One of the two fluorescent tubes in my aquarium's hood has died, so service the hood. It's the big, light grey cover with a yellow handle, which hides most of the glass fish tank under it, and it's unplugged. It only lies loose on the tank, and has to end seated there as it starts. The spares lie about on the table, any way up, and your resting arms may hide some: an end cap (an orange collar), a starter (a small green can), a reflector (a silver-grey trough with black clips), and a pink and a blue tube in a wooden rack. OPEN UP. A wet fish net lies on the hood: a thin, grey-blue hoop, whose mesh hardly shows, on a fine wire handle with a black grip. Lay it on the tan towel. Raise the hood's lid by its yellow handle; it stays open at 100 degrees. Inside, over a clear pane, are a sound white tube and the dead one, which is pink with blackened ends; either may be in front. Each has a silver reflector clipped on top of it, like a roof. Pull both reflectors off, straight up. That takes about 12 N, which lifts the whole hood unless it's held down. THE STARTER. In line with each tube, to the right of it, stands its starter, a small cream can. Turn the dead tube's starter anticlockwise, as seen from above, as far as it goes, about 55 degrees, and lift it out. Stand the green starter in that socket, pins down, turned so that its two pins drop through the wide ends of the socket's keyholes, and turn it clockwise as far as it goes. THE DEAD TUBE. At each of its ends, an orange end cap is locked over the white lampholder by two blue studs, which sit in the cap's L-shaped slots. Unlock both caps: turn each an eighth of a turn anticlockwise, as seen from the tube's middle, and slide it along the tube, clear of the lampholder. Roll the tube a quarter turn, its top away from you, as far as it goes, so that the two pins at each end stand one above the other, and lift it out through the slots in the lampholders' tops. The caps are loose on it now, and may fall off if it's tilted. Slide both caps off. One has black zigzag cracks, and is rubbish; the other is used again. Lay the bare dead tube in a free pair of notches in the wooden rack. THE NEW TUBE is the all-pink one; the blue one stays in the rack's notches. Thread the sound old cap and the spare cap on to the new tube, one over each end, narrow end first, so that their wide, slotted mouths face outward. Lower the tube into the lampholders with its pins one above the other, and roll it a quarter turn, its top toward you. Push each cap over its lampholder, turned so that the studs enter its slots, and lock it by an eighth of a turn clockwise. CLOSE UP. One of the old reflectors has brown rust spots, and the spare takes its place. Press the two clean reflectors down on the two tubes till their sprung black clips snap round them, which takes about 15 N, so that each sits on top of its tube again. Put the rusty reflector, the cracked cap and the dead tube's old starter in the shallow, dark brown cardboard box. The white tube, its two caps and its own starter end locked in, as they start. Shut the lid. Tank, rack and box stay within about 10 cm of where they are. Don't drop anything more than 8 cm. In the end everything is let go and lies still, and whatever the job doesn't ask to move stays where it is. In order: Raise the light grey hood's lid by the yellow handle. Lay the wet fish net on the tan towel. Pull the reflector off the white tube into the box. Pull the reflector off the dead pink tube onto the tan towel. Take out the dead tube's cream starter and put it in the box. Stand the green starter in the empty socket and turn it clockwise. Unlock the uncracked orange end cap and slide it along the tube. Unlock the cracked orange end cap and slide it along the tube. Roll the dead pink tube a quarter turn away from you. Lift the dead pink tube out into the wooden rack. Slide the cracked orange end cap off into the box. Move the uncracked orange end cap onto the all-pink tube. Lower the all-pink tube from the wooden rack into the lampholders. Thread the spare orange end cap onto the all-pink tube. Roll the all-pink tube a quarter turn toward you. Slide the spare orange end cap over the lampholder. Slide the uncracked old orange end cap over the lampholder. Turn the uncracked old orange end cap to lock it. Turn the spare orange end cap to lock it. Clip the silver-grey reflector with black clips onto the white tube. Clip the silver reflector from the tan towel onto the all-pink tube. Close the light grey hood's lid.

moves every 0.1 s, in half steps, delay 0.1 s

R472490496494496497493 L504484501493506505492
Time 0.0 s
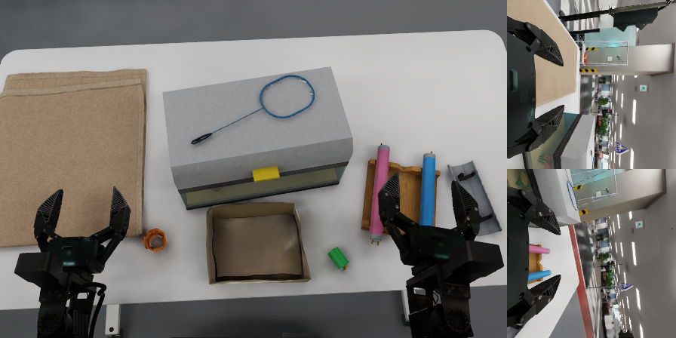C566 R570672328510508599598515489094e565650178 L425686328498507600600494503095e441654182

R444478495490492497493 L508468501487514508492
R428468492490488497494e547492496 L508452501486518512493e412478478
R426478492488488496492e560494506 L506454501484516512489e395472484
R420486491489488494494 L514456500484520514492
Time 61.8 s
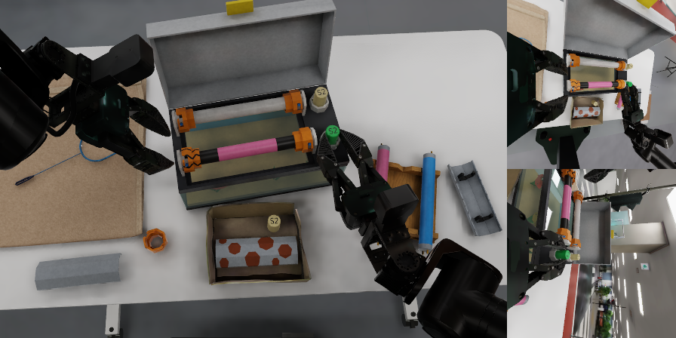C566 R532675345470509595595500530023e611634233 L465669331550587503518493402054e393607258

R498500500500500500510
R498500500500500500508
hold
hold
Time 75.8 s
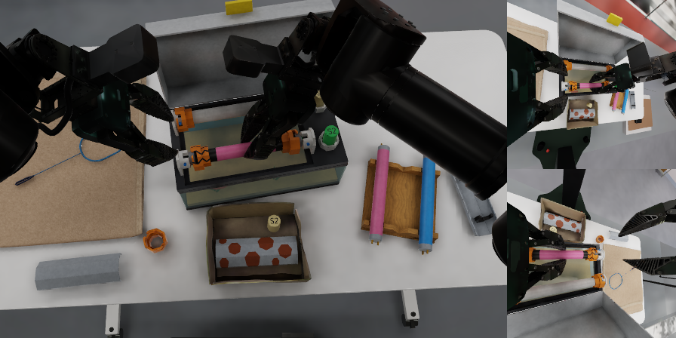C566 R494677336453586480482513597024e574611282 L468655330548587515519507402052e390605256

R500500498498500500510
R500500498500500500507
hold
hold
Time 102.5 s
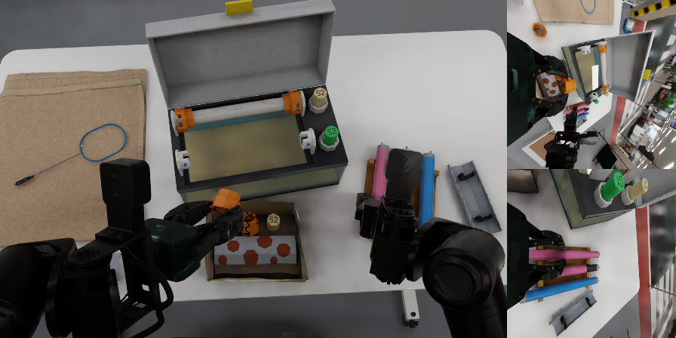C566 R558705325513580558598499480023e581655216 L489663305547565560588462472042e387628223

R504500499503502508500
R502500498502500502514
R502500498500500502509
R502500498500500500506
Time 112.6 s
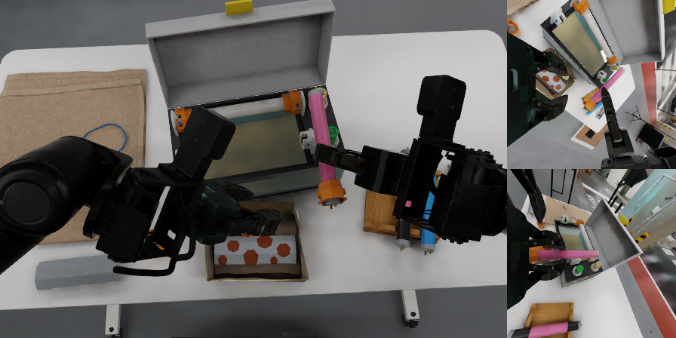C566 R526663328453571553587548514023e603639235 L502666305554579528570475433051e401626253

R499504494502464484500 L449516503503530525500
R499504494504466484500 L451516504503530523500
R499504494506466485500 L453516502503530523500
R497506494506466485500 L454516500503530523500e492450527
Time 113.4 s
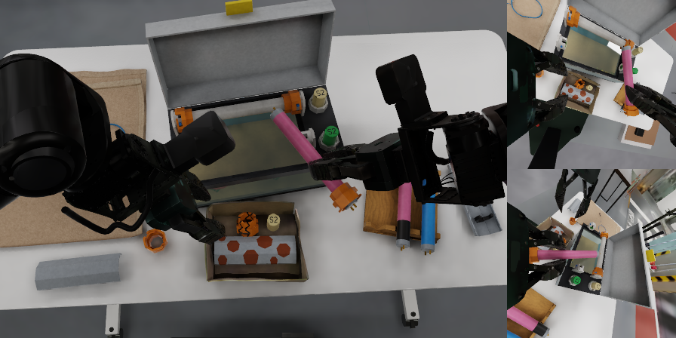C566 R523664324445577532575528560023e607626251 L482674304534593509538495408051e399609263

R495504489512466487500 L448518493505532523500e476418513
R491502489512464489500e518458517 L448520495503532525505e480412511
R491502489512464489500e528444516 L440520498502532527505
R497506492514466488500 L448520497503532525500
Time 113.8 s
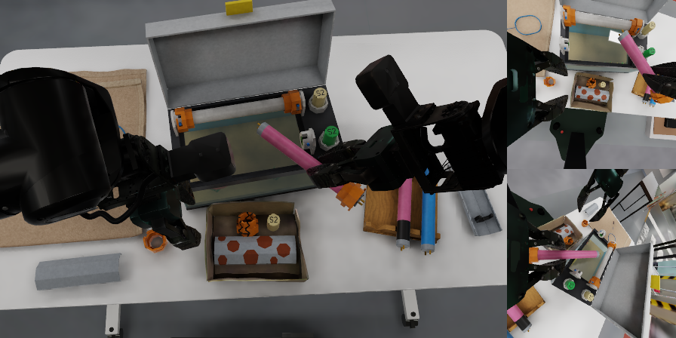C566 R522665322444579524559517579023e610619255 L472678303521598505516501401054e397597266

R491506489513464490500 L450524493503532525500
R491504489513464492500 L456528494503532525500
R493504489515464492500 L461530493501534522500
R495506491515464492500 L463534493501534522500
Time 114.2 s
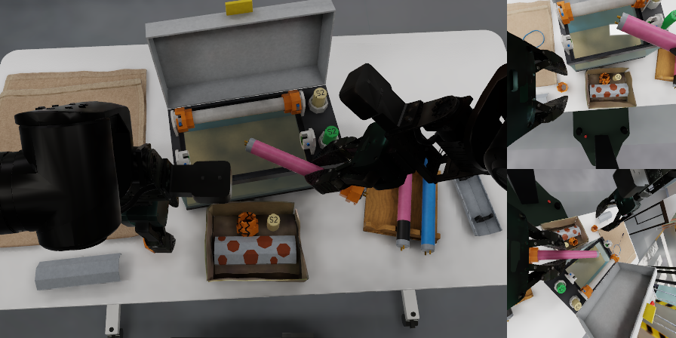C566 R520665320443580518537506593023e614611257 L464684303506600503493504400055e399588268

R495508491515466494500 L462536495501532524500
R495506493513468496500 L471538492501530522500
R497506492510472497500 L474534495501526520500
R498504498510478497500 L480526495500520516500
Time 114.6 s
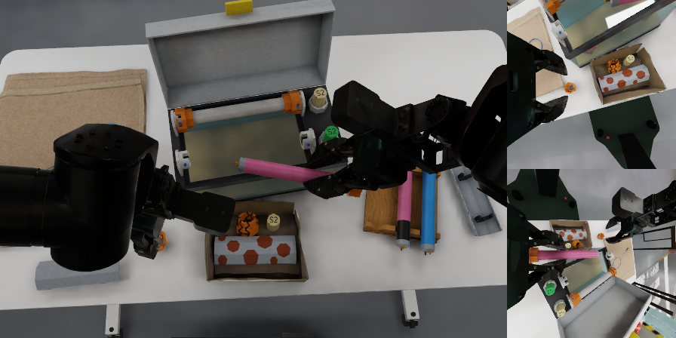C566 R519666318441580512514496599023e616607256 L457691302491599505472503404055e403583272

R502506500508484497500 L486522498500516512500
R500504500506488499500 L488518498501514510500
R500502502504490499500 L490516497499512508500
R500502502504490499500 L492514499499510506500
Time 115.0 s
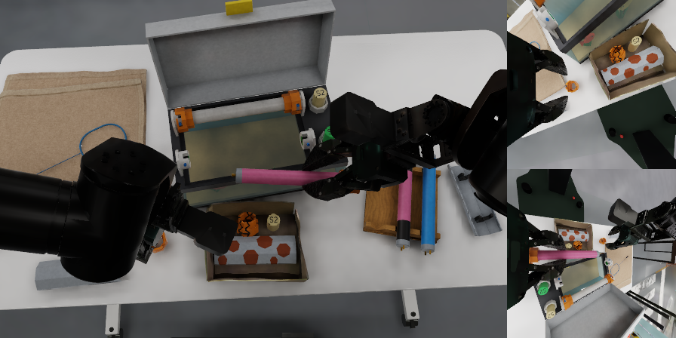C566 R518667318441580509503491600023e617606256 L455694302485599507462500407055e407582274

R500502502506490501500 L490514501499510506500
R500502502504490501500 L492514499499510508500
R504504503 L494508499501506506500
R500502502508484499500
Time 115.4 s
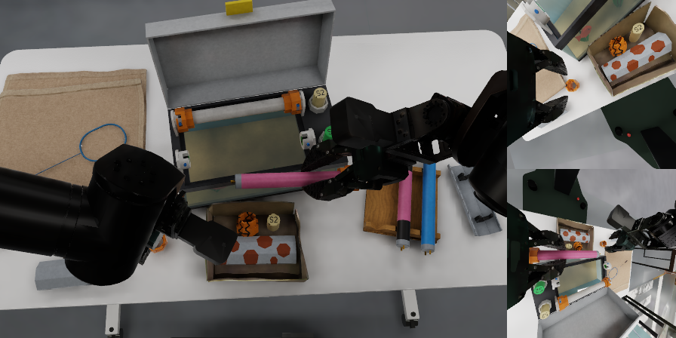C566 R518667318441580507497489599023e617605256 L454697302481598508457499410055e409582275

R496502501514470502500
R502504502508482501500
R505506505
R503502504
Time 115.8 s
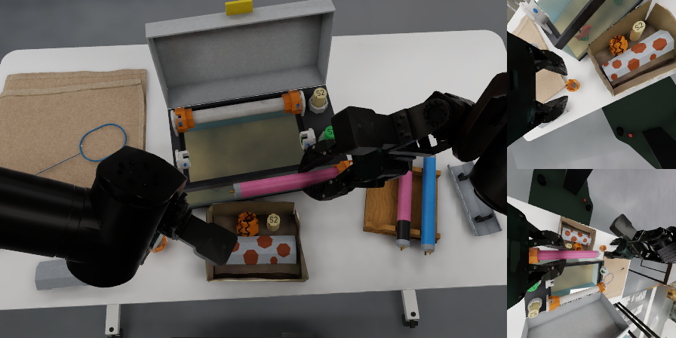C566 R517667317439579504484483597023e617605255 L454697302481598508457499410055e409582276

R501502504
R501502504
R503500504
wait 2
L496530503
L489560505
L486554496
L490538497
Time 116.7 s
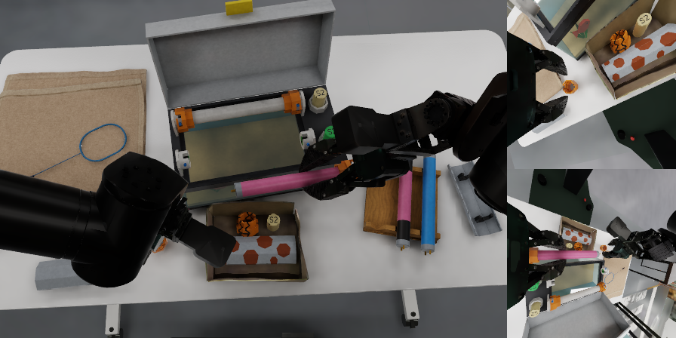C566 R518667318439579504484483597023e617605255 L452704302480598508457499410055e410586276

L496532503
L494526499
L496514497
L498506500498500500494
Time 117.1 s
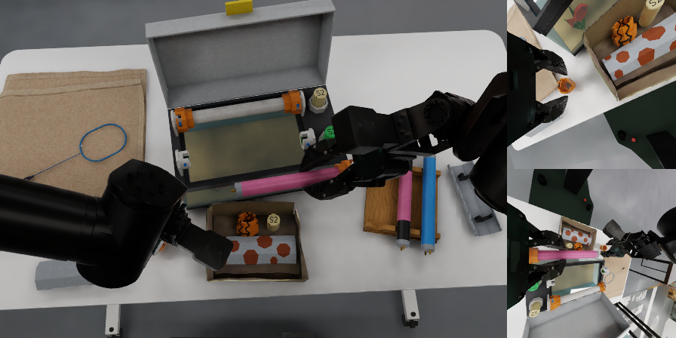C566 R518667318439579504484483597023e617605255 L452708303481598508457499410055e411589276

L500502500498500500494
L498502500500500500487
L500502502500500500487
L498500500500500500487
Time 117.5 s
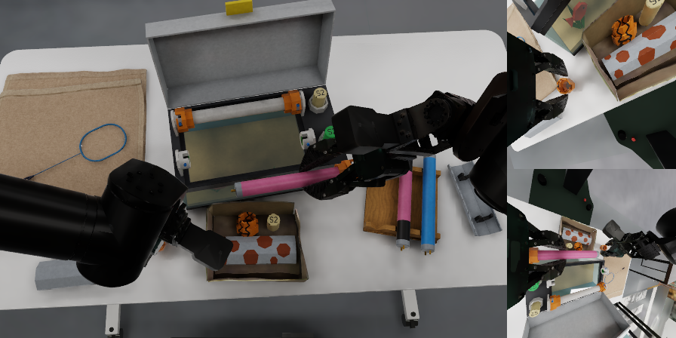C566 R518667318439579504484483597023e617605255 L452709303481598508456499410044e411589276

L498500500500498500487
L500500500500500500487
L500500500500500500494
L500500500500500500494
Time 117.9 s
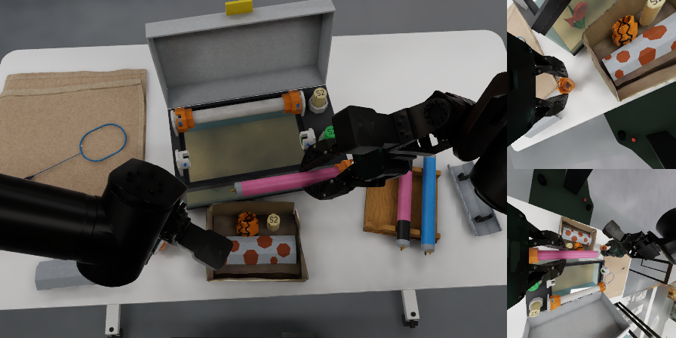C566 R518667318439579504484483597023e617605255 L451709303481598508456499410041e410588276

L503462496497496494494
L505422493496494485504
L511422506497490475500
L513446508496486467500
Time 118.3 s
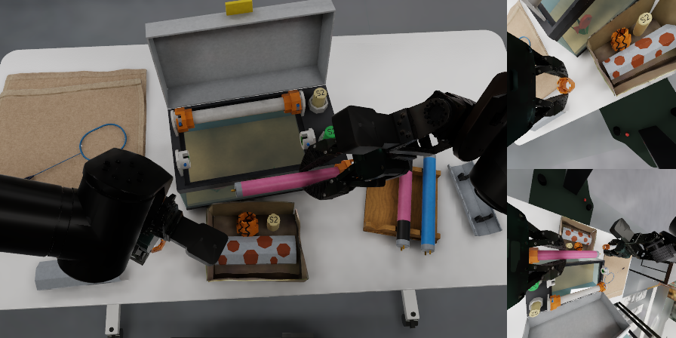C566 R518667318439579504484483597023e617605255 L453699301490599504459500409041e403584271

L509460505495484465500
L510462503492484467500
L511464506492482467500
L509466509495482465500e446518438
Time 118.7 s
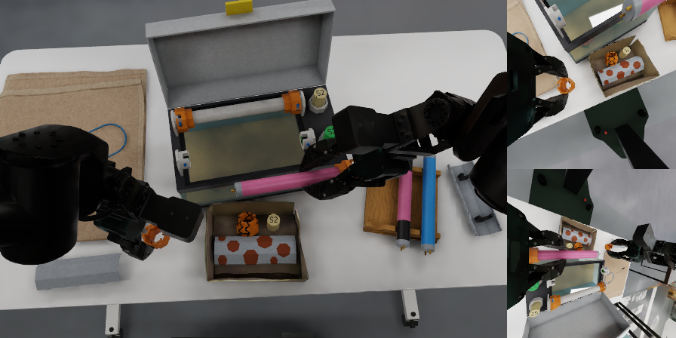C566 R518667318439579504484483597023e617605255 L457691301515599498469503405041e390583260

L509466507495482465500e452522439
L508470503492482467500
L511470506492484467500
L511470508492484467500
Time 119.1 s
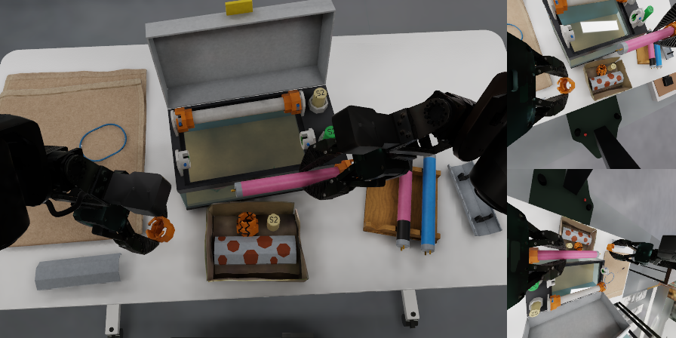C566 R518667318439579504484483597023e617605255 L460685301539592496481504402041e382585249

L511472508492484467500
L513474510492484467500
L515478510492484467500
L517478510492484467500
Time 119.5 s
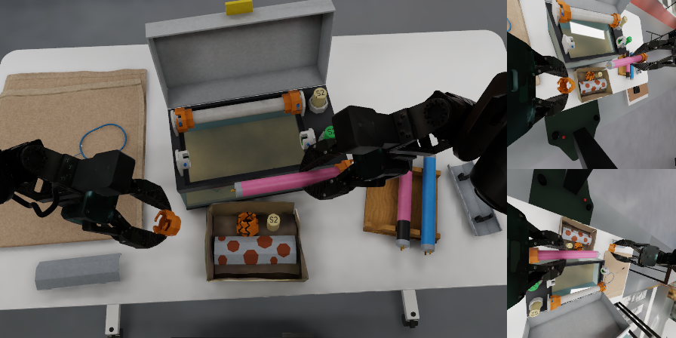C566 R518667318439579504484483597023e617605255 L465679303561579496492502400041e379588243

L517480510492484467500
L518482513492484467500
L520484513490484468500
L522486513490484468500
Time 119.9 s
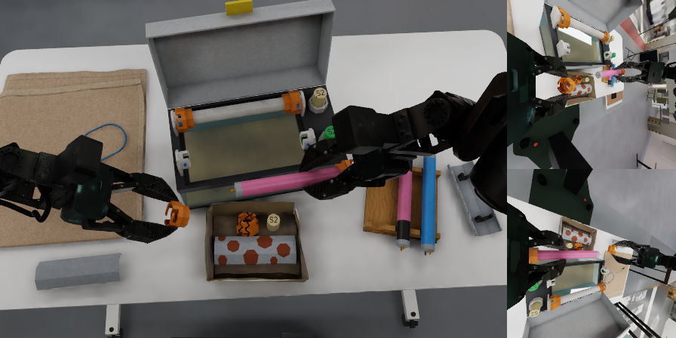C566 R518667318439579504484483597023e617605255 L469674305579561500502496400041e378592241

L526486514492484467500
L527488512492486467500
L527492512492488471500
L523496509493490477500e508534503
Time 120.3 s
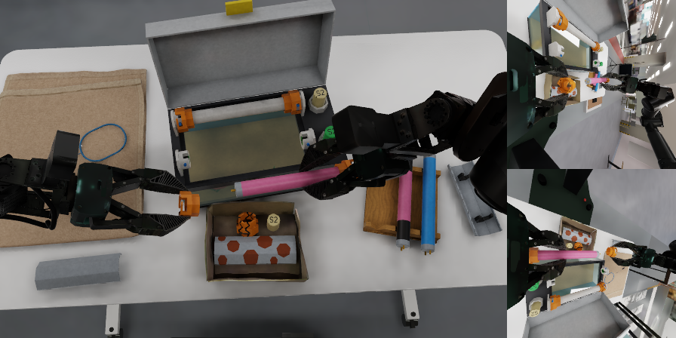C566 R518667318439579504484483597023e617605255 L475670308591541506511490401041e379596241

L521494507495492479500e506530501
L512496504496494487500
L508500503495496491500
L511494508498496488500
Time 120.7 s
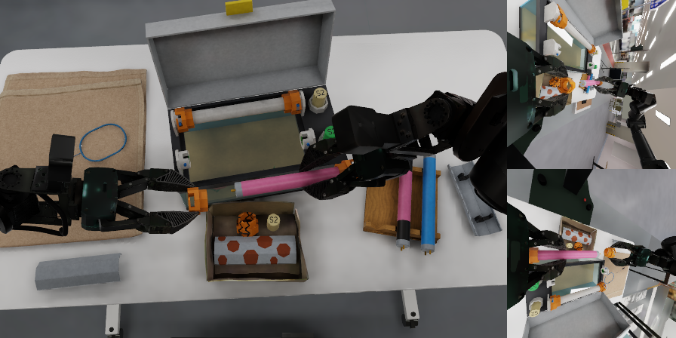C566 R518667318439579504484483597023e617605255 L478668309595531509515485402041e380601242

L513496506498494488500
L514496504496494487500
L514494504496494485500
L510498503497498492500
